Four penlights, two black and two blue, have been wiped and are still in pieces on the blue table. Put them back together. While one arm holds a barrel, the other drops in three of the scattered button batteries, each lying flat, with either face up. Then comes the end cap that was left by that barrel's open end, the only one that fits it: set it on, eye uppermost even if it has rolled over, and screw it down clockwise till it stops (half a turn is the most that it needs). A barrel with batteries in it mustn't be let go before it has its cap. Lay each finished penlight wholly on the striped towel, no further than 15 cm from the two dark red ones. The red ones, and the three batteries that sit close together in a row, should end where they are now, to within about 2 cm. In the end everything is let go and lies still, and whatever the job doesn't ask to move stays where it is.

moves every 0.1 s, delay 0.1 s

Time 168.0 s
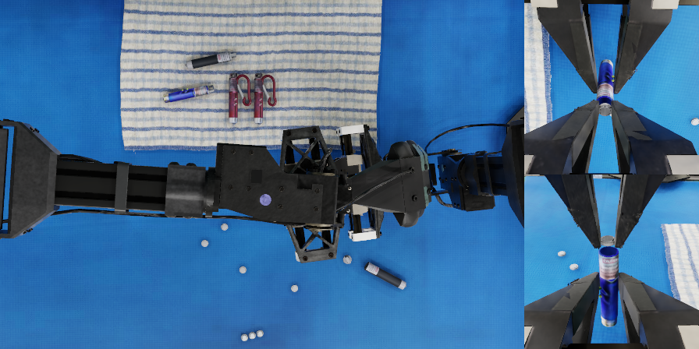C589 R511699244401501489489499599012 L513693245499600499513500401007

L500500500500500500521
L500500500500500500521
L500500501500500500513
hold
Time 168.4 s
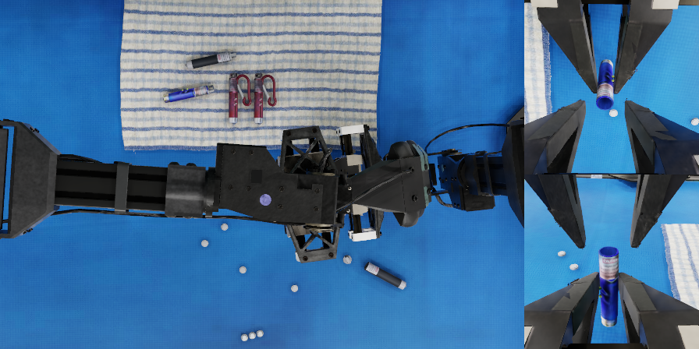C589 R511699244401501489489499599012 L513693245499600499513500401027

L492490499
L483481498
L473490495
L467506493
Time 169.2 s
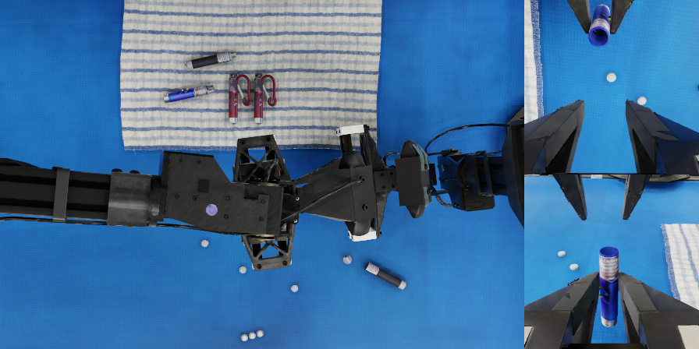C589 R511699244401501489489499599012 L500695242500600499512499401027

L489529498
L492525498
L494522499
L495521499
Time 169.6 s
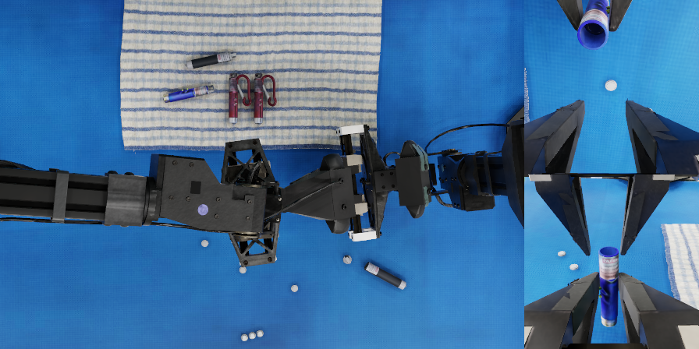C589 R511699244401501489489499599012 L496705242500600499512499401027

L495521498
L495519499
L495518498
L495520499501500503500
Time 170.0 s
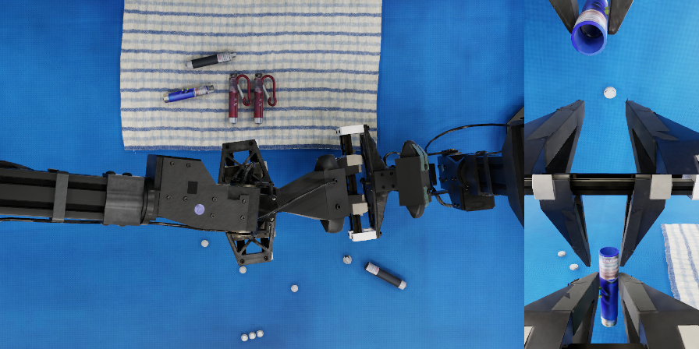C589 R511699244401501489489499599012 L496708242502600499512499401027

L496520499501500503500
L495522499501500504500
L496522500501500503500
L495519501501500503500
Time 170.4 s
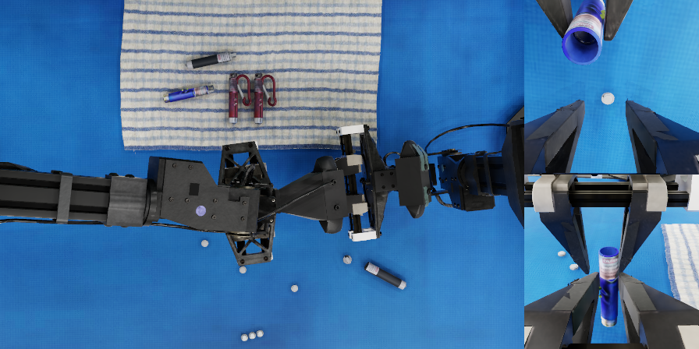C589 R511699244401501489489499599012 L496710241502600499513499401027

L495516500500500503500
L496514500500500503500
L495514500500500503500
L496513501501500503500
L495513501501500504500
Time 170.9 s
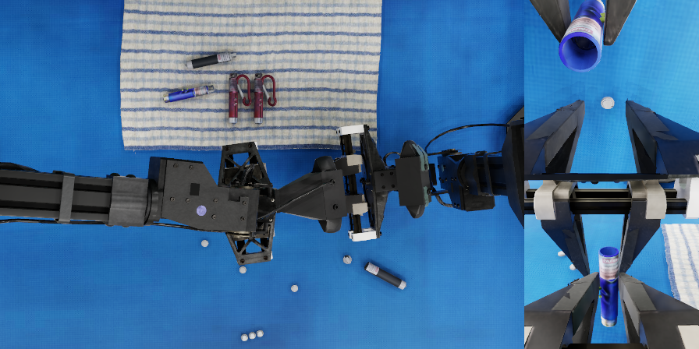C589 R511699244401501489489499599012 L496712241502600499513499401027

L496510500
L497506500
hold
hold
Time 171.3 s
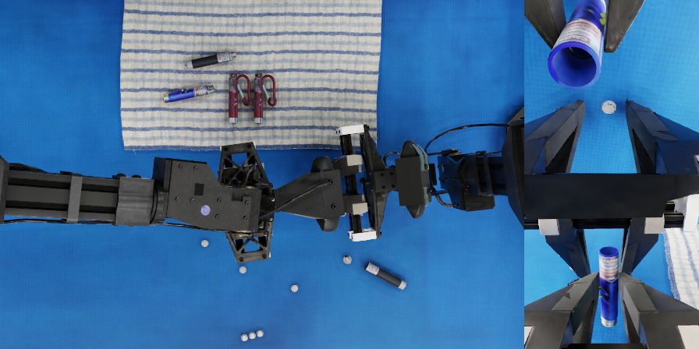C589 R511699244401501489489499599012 L494714241499600500513500401027

hold
hold
L501500500500501500480
L501500500500500499480
L501500501500500500489
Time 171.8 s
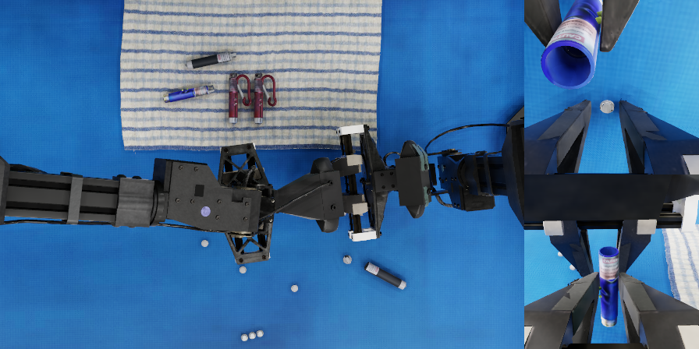C589 R511699244401501489489499599012 L494715241499600500513500401013

hold
L500500503
hold
L504479503
L506457502
L514441503
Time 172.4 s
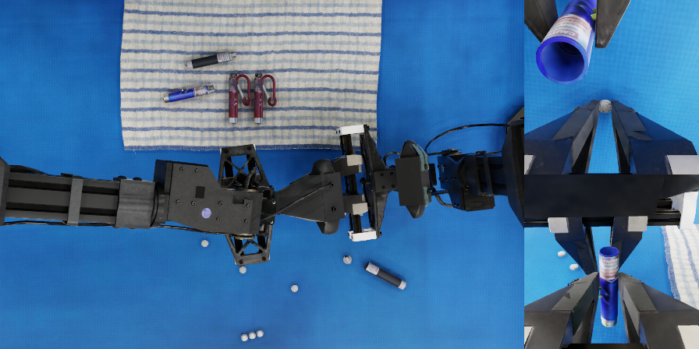C589 R511699244401501489489499599012 L494713241496600500513500401007

L522430503499500496500
L530434505499500496500
L534441505500500496500
L528466505
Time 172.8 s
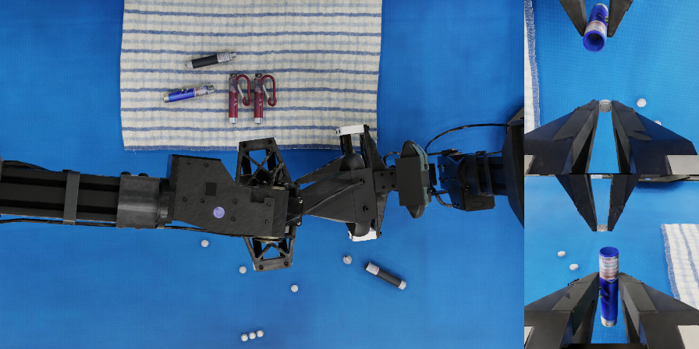C589 R511699244401501489489499599012 L501694242497600500513500401007

L520487504
L514497502
L512499502
L510499502
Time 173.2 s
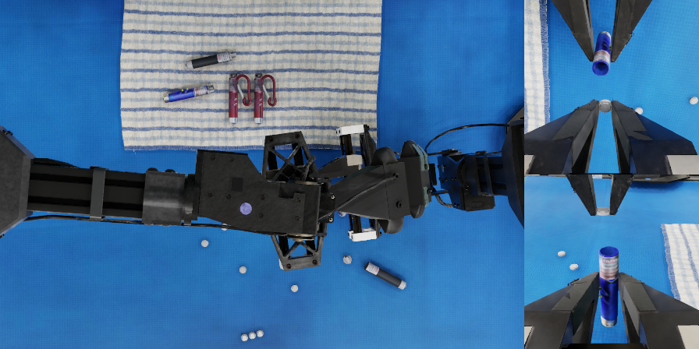C589 R511699244401501489489499599012 L508690243497600500514501401007

L510498503
L510497503
L510496502
L507496501
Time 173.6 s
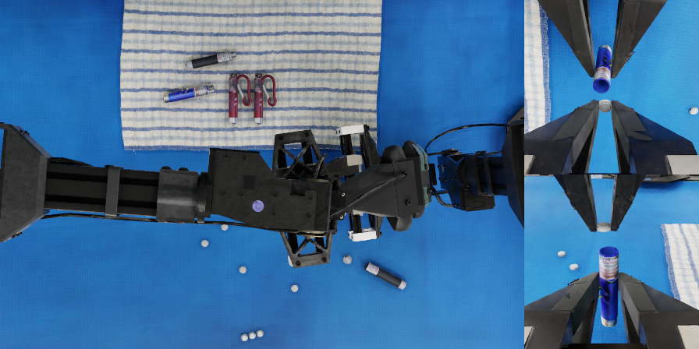C589 R511699244401501489489499599012 L510691244497600500514501401007

L504494500
L503493500
L502494500
L502494500
L502494501
L503494501
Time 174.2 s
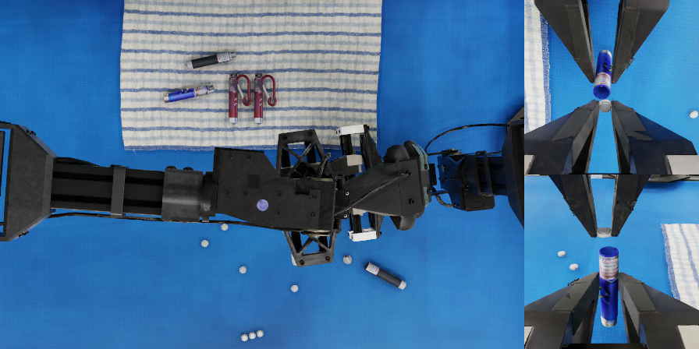C589 R511699244401501489489499599012 L511692244497600500513501401007

L502494500
L502495500
L501496500
L501497501
L500497500
L500498501
L500497500
L500497500
L499498499
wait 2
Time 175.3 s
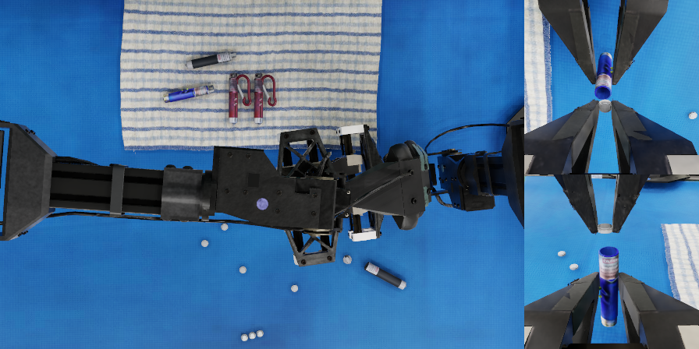C589 R511699244401501489489499599012 L512691244499600500513500401007

hold
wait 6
L501503499
L501505501
L500508501
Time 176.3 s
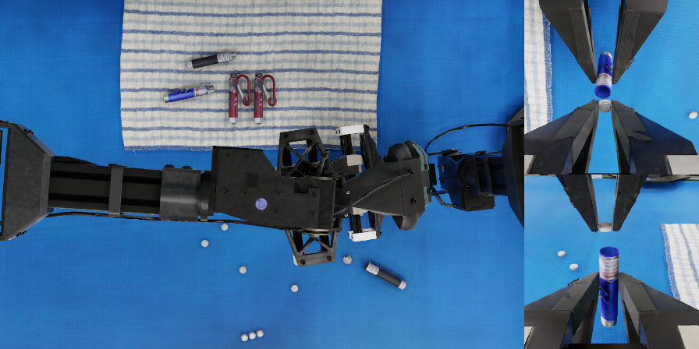C589 R511699244401501489489499599012 L512691244499600500513500401007

L500510502
L500508501
L500505502
L500504501
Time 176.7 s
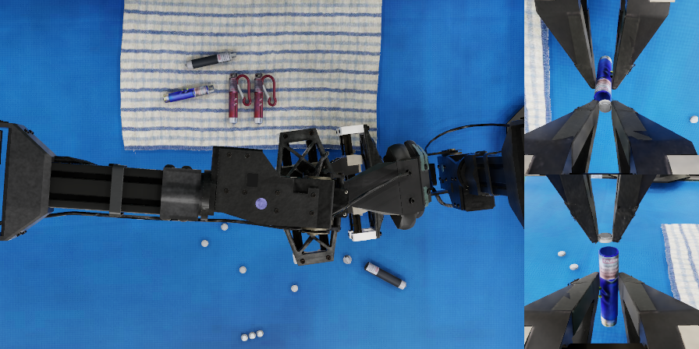C589 R511699244401501489489499599012 L512692244499600500513500401007

L500504502
L500504502
L500503502
L500503502
L500504501
L500503500
L500503499
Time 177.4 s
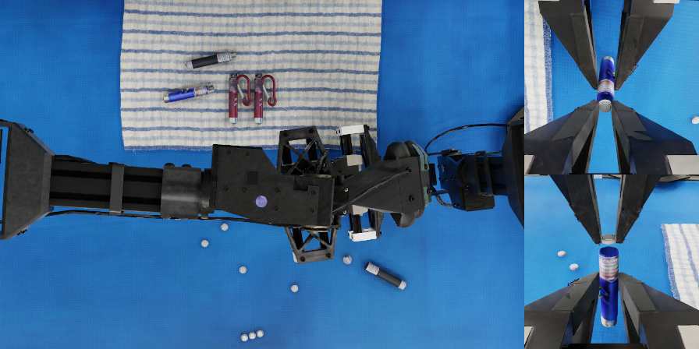C589 R511699244401501489489499599012 L512692245499600500513500401007

L499504499
L500503499
L500503500
L500503500
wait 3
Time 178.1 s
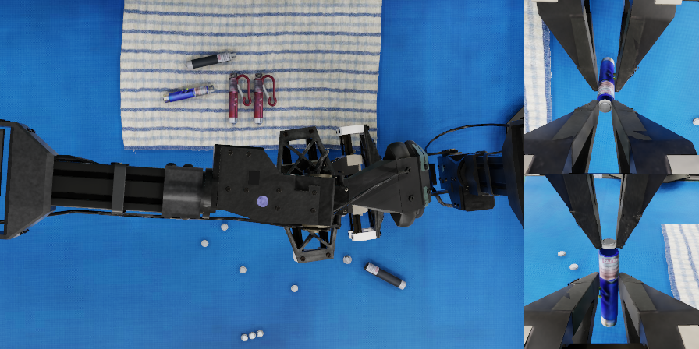C589 R511699244401501489489499599012 L512693245499600500513500401007

hold
L500499499499500500521
L500499499499501500521
L500499501500500500514
hold
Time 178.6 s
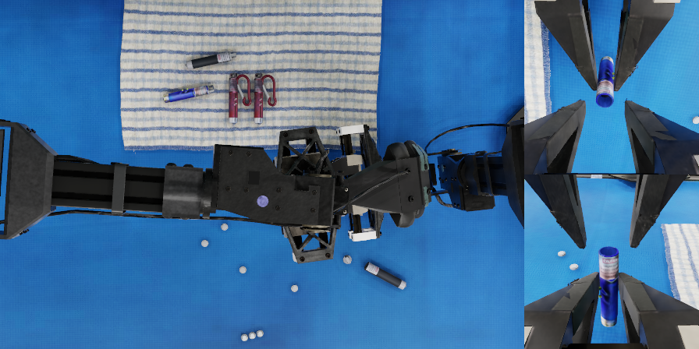C589 R511699244401501489489499599012 L512693244499600500513500401027

L501489491
L501480482
L501483469
L499492457
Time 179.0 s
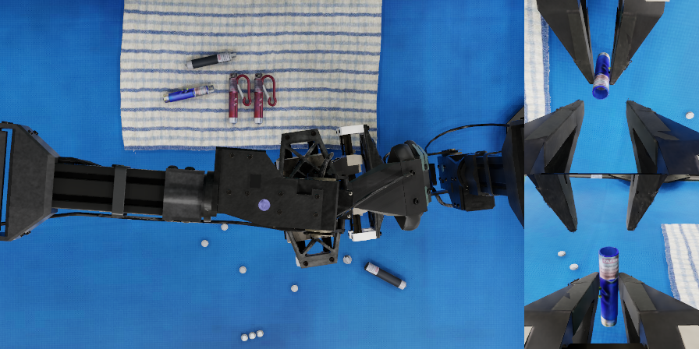C589 R511699244401501489489499599012 L513689242499600500514500401028

L499499452
L499501465
L500508471
L501516471
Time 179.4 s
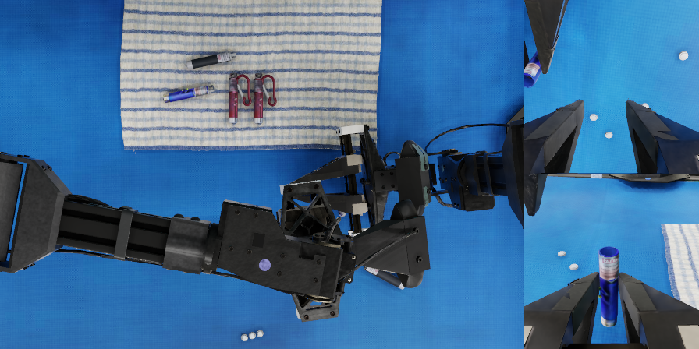C589 R511699244401501489489499599012 L513689228498600500513500401028

L501522466
L500516472
L500519475
L501525478
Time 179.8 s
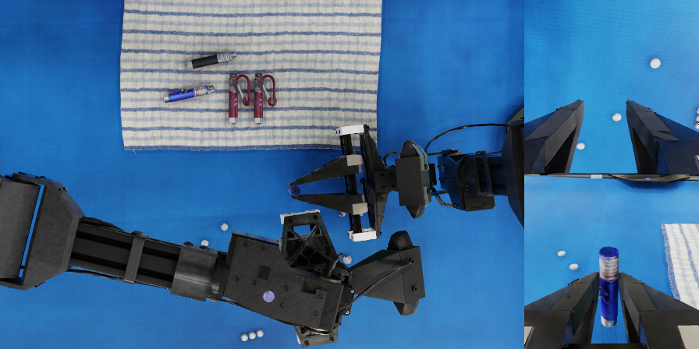C589 R511699244401501489489499599012 L513696220498600500513500401028

L501530478
L499524482
L497523484
L498522489
